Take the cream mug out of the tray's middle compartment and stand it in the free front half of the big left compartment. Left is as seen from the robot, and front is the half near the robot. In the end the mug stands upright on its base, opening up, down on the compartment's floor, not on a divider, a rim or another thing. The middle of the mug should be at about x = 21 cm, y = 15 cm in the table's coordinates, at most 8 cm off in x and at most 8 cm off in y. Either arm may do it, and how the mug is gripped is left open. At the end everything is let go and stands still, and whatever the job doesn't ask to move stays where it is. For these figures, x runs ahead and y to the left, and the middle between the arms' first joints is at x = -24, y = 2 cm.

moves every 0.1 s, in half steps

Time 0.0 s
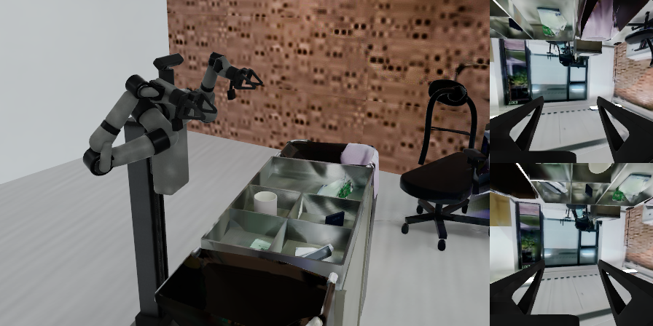C520 R469597633587537468534501594089e374636627 L511597751588534468535499594089e444636815

R516520502501498506460
R530540502504498513460
R542556506506498517470
R544560506505496519491
R542558506505496519500
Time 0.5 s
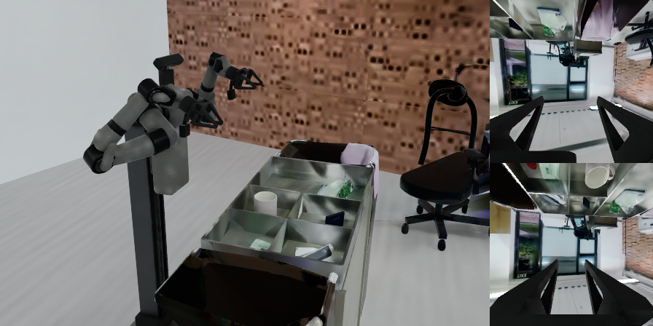C520 R476606633584546471532502595044e376633625 L511597751588534468535499594089e444636815

R541558508505496519500
R541562508505496519500
R537560508506496517500
R537560508506496517500
R539564508507496519500
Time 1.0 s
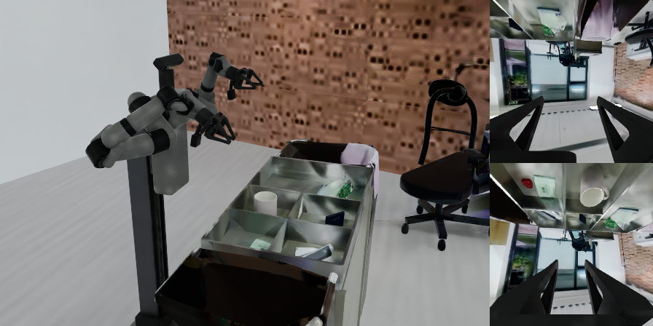C520 R487622635575561476529502596044e381626619 L511597751588534468535499594089e444636815

R535562509505496519500
R535558507506496517500
R538560504508498517500
R534558503508498517500
R534560505506496517500
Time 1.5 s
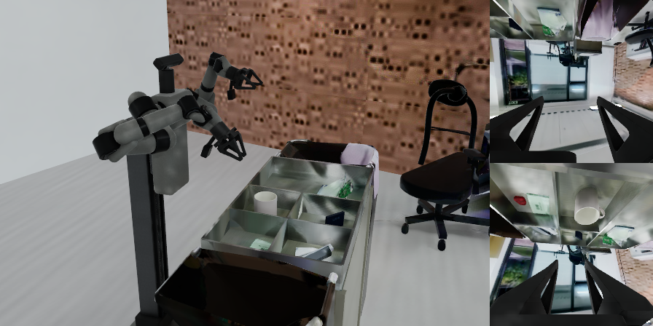C520 R496637636565574481526502597044e389618615 L511597751588534468535499594089e444636815

R536562503506496517500
R532562505505498519500
R532560505506498517500
R532562505508496517500
R528560502508498517500
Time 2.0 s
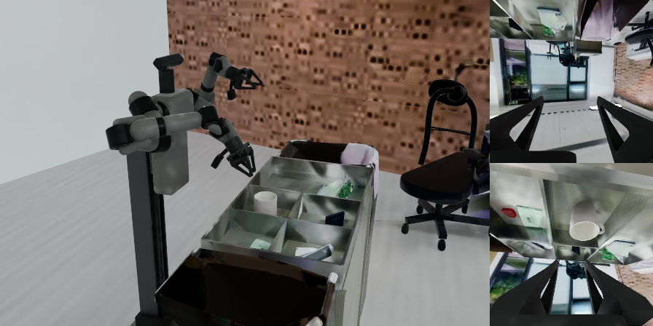C520 R505652637553584486523501597044e400610612 L511597751588534468535499594089e444636815

R518536503503500510500
R516530502503498507500
R516532500503498507500
R512534498503500508500e529474498
R510526503503500507500e524472500
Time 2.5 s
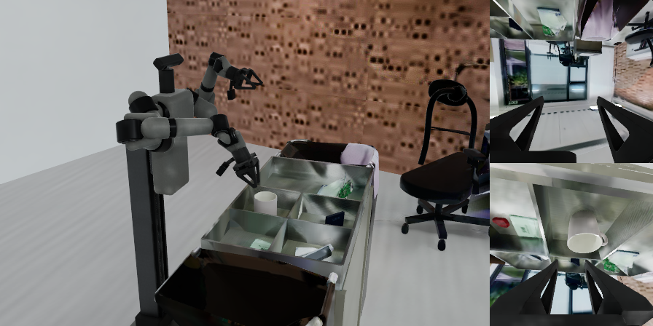C520 R507662637545589489523500597044e407606611 L511597751588534468535499594089e444636815

R514510502502498502500
R514504504502498502500
R510512499
R508514499502500502500
R508514501504500503500
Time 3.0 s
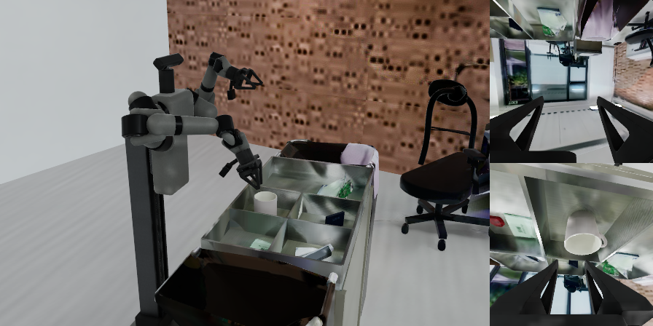C520 R510664638543590490521501598044e411602612 L511597751588534468535499594089e444636815

R507514497501500504500e516482502
R502510498e510484501
R504498499
R506492503
R503498505
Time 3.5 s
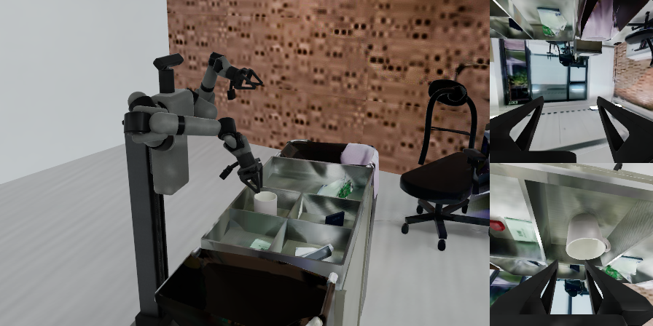C520 R510666637540591490522501598044e413600612 L511597751588534468535499594089e444636815

R503498505
R503498505
hold
hold
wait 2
R516510488
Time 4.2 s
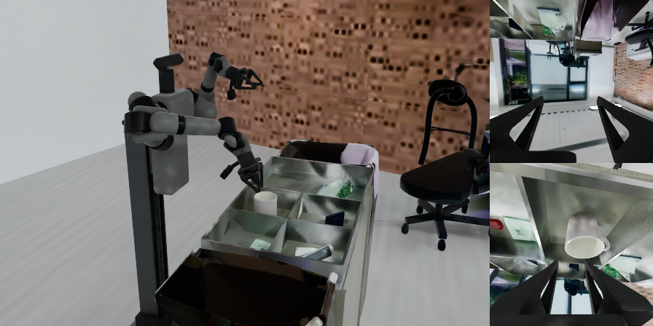C520 R511666638542590491521501598044e414600612 L511597751588534468535499594089e444636815

R531520478
R528536474502502498500
R515552482
R501564490e522496503
R499562492e524490503
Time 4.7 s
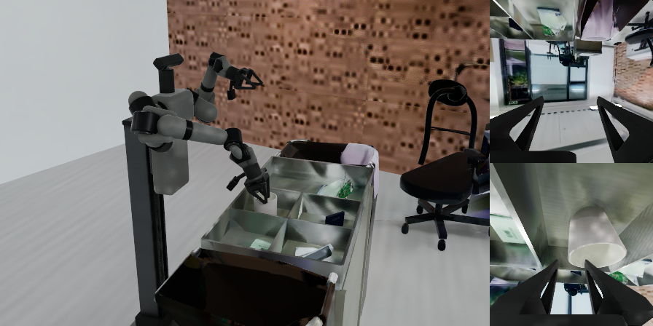C520 R516675634543590492521499598044e419600613 L511597751588534468535499594089e444636815

R498544498
R502526502
R498518498500502502460
R496512497500502502460e508492503
R499504496500502500471e506488503
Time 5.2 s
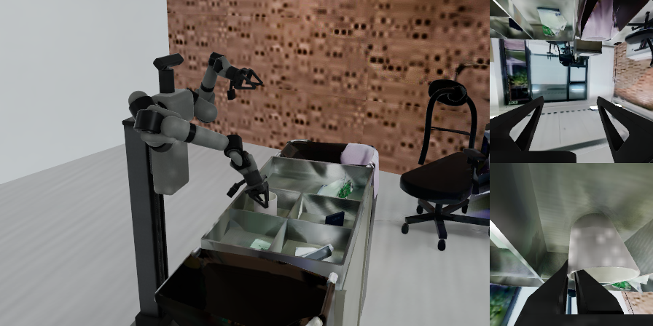C520 R517681634543590491521500598008e422600613 L511597751588534468535499594089e444636815

R496502497500500502491
R492506497502502502492
R494504497502502502492
R496480499
R498458502
R502420500e489456506
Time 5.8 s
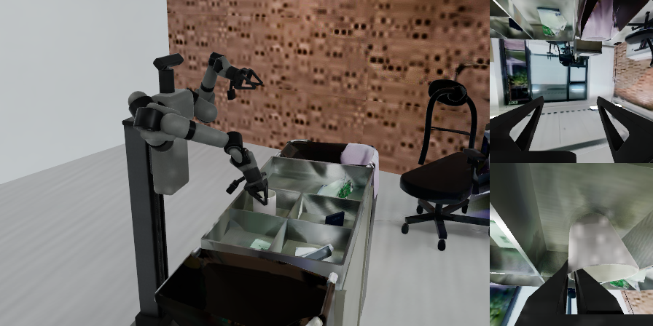C520 R516677635542591492521499598008e421597613 L511597751588534468535499594089e444636815

R506390499e485448508
R508384499
R510394501
R506438499
R507470493
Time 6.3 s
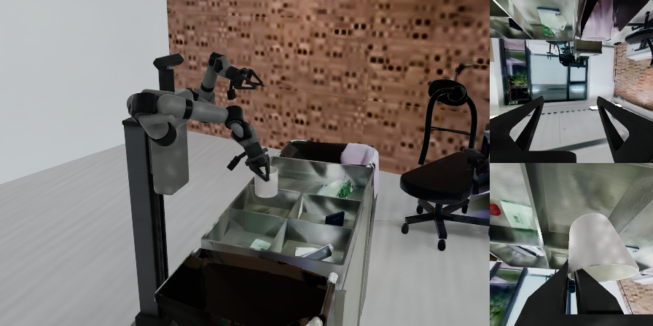C520 R517657637543590492521499598008e419587615 L511597751588534468535499594089e444636815

R499494494
R499496494
R499496494
R499496496
R501496494
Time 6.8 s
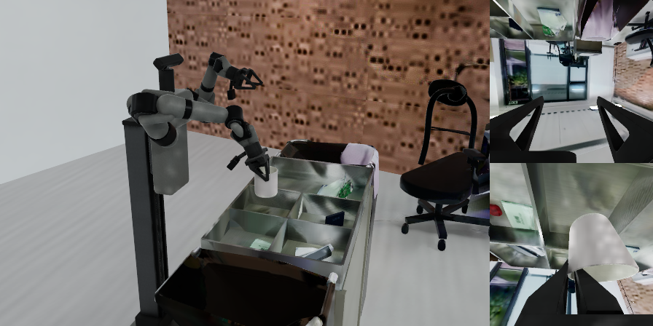C520 R517657637542590492521499598008e419587615 L511597751588534468535499594089e444636815

R501496494
R501496496
hold
hold
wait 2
R508496525
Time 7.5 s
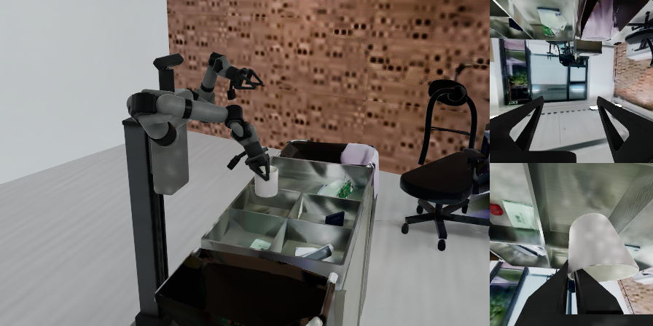C520 R517656637542590492522499598008e420586616 L511597751588534468535499594089e444636815

R519492551
R526490571
R526492573
R524498572
R513500546
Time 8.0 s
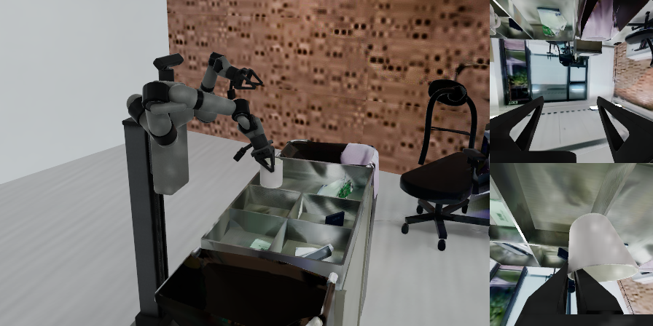C520 R522654652542590492522499598008e428580621 L511597751588534468535499594089e444636815

R513504546
R522502556
R527502575
R516506545
R514508542e529512512
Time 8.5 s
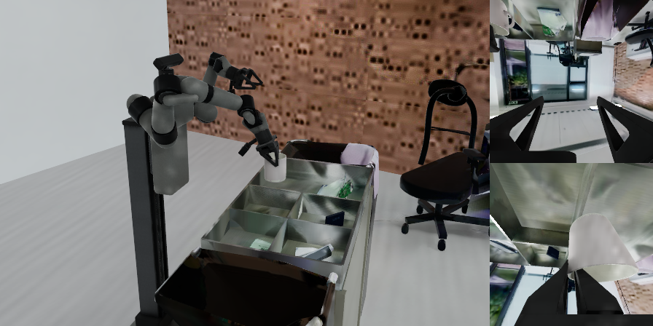C520 R527653664542590491521500598008e436576628 L511597751588534468535499594089e444636815

R520508556e538516516
R525510574500498500492
R512516544
R514518544e532522513
R520524556e540534514
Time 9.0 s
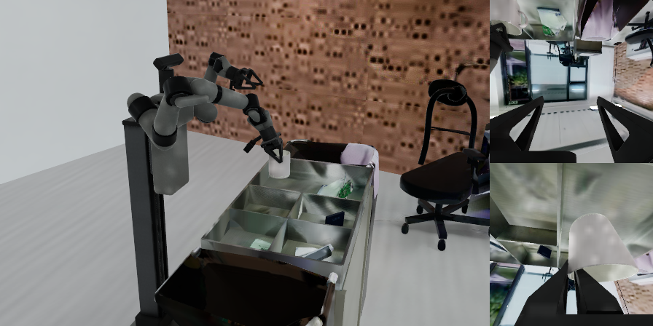C520 R531654675542590490521501598008e443578631 L511597751588534468535499594089e444636815

R522532572
R509560550
R509570532
R506576525e532556503
R506574517e522574489
